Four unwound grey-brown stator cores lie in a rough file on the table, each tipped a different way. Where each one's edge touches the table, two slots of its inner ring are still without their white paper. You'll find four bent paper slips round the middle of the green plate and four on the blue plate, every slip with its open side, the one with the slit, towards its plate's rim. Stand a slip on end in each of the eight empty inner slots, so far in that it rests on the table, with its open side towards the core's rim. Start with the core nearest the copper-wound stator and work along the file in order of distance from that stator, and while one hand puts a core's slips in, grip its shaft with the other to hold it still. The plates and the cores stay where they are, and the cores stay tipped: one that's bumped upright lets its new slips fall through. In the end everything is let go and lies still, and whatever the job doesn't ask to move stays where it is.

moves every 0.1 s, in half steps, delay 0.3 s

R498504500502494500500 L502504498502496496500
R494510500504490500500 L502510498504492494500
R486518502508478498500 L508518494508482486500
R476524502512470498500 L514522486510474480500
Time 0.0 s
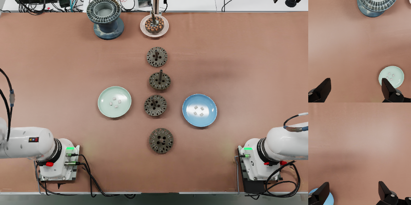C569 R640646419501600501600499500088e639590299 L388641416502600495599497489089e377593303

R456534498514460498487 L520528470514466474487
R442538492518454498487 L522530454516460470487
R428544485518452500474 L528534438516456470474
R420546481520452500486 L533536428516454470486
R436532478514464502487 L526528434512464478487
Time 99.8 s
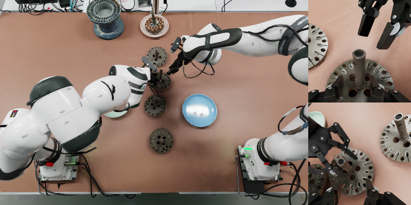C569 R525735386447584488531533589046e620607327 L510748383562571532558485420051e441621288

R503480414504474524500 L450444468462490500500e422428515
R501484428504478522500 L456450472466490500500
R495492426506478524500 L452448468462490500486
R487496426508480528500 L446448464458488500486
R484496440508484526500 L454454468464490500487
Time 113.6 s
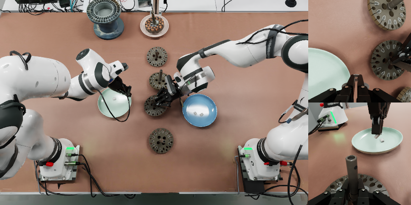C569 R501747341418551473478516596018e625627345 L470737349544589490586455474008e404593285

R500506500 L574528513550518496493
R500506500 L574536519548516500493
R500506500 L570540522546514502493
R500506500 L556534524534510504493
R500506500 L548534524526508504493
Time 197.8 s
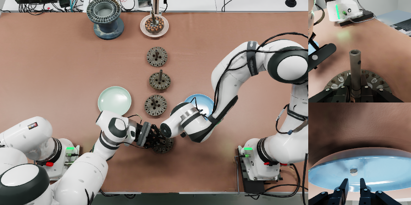C569 R574753330564564542445501583024e605623335 L515747287583550476464515408018e427623230

R490522492
R490524490
R492522492
R496516494
R500508498
hold
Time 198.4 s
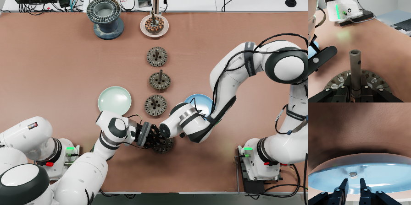C569 R573755329565564542446500584025e603625335 L515747287583550476464515408018e427623230

R502500502
hold
hold
hold
hold
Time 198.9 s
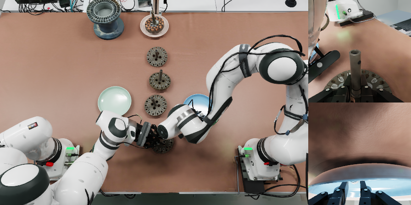C569 R572756329566563541447501585025e601628336 L515747287583550476464515408018e427623230

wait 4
R502500502500500502475
R502500502500500502475
R502500502500500502476
R502500500500500500492
R502500500500500500492
R502500500500498500492
hold
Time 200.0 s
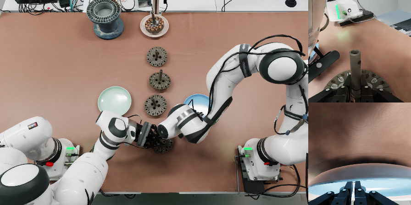C569 R572757329566563541447500585008e602627336 L515747287583550476464515408018e427623230

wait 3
R502482500
R502464500
R500440498498498506492
R498414494496496510492
R492406484492490522492
R490408472488486530492
R486418456484484536492
R486428446484482536492
R480442436484482536492e590406437
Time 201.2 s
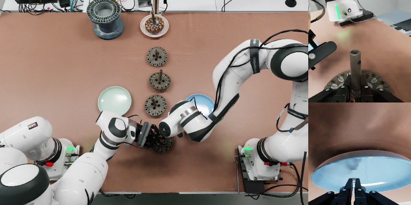C569 R568750328559570540446498584008e609623336 L515747287583550476464515408018e427623230

R475452430484482536492e582426445
R465460428484484536492
R459464428486484536492
R468474452492488524492
R462478454492486526492
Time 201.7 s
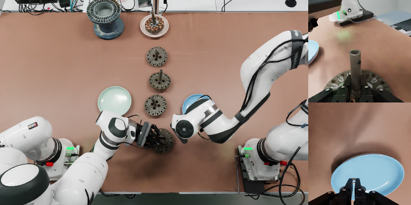C569 R561742316532589533440491580008e627610332 L515747287583550476464515408018e427623230

R450482448490488530492
R456482456490490526492
R450484448488492528492
R442484440484490532492
R450486446486494528492
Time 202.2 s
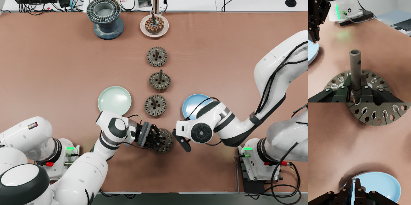C569 R553739305511596526436486575008e635607331 L515747287583550476464515408018e427623230

R446486440482494530492
R438488436480492534492
R448490450484494528492
R444498448480494530492
R436502446478492534492
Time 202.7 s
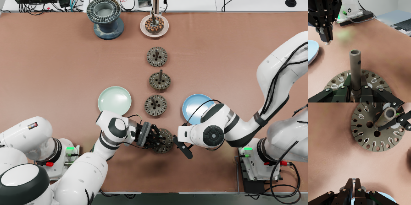C569 R545738295491598518434480572008e638609332 L515747287583550476464515408018e427623230

R426510441474490538492
R424516441474490538492
R442514454480494524492
R438516466480496522492
R434514476482496524492
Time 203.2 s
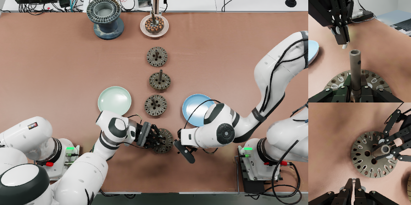C569 R535739286467594505434473570008e638613337 L515747287583550476464515408018e427623230

R438512486486498520492
R446518492488500516492e474562538
R450518496490500512492
R452518500494500510492
R456518502496500508492
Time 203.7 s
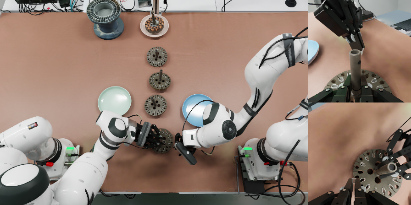C569 R530742280454589492434472569008e636623344 L515747287583550476464515408018e427623230

R458516504496502506492
R460516504
R462518506
R464518506
R466512506
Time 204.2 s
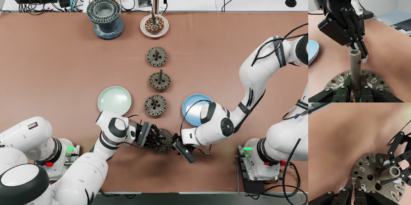C569 R527746280450586488434471569008e635630348 L515747287583550476464515408018e427623230

R468508504
R470504504
R472502506
R474502506
R474502506
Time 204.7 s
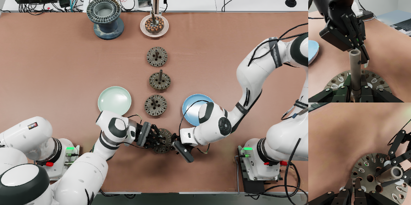C569 R525748280450585487434472569008e633633350 L515747287583550476464515408018e427623230

R476504504
R484504502
R492504502
hold
R502502504
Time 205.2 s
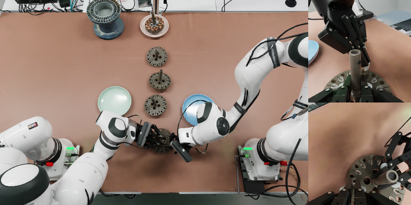C569 R523748280449585487435471570008e632634350 L515747287583550476464515408018e427623230

R504500504
R504500502
R504498502
R504498502
R504498502
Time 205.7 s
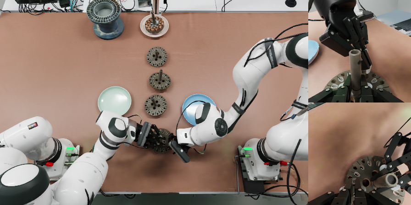C569 R522749280449585488435471570008e630634350 L515747287583550476464515408018e427623230

R504498502
R504498502
R504498502
R504498500
R504498498
R504498496
R504498496
R502498496
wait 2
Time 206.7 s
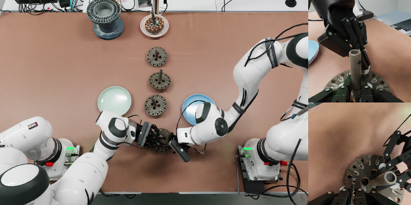C569 R522749281449585488435471571008e631634350 L515747287583550476464515408018e427623230

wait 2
R498504502
R498510502502500500492
R498516504
R498520504
R500520502
R498520502
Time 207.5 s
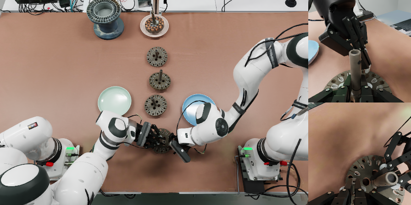C569 R522749281449585488435470570008e631635350 L515747287583550476464515408018e427623230

R498518502
R496518504
R496516504
R494516504
R494514504
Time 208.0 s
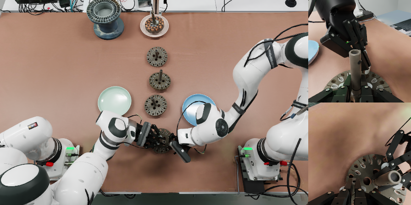C569 R522750281449585489435470570008e631636351 L515747287583550476464515408018e427623230

R494514504
R494514504
R494514504
R492514504
R492512500
R492508498
R494504496
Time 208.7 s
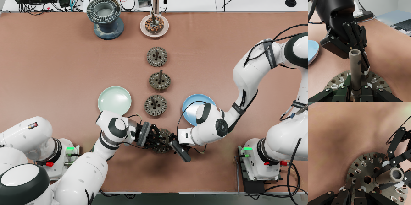C569 R523751281449585489435470570008e631637351 L515747287583550476464515408018e427623230

R496502498
hold
R500502502
hold
R500504502
